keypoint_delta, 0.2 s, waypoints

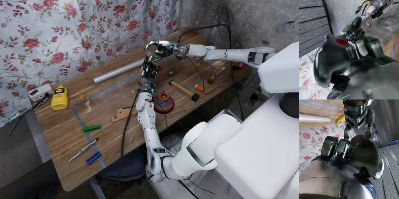R 9 685 807, -75 5 -66, 65 28 -71, 75, tips 34 -115 246, 36 -207 247, 37 -138 147, 59 -137 142, 72 -143 123. L 9 679 798, 40 -83 38, 2 42 91, 56, tips -38 140 233, -37 210 231, -9 153 138, 12 156 132, 27 165 118. Camera 1002, 0 81 59, 100 0 0

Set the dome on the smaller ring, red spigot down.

R496499496497498502503501496i500500500 L500500500499482461501518539t500499500i500499500r500500500
